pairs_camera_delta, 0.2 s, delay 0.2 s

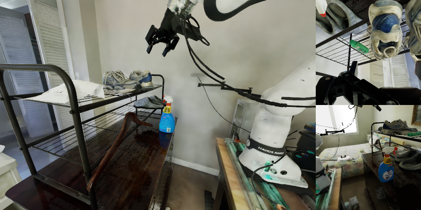R -10 -244 494, -46 52 72, -79 13 -60, 88. Camera 405, 4 -96 -28

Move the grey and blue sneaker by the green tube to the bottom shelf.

position x=-22 y=+10 z=+33 rotation rx=+0.2 ry=+0.1 rz=+0.0 grip=-43
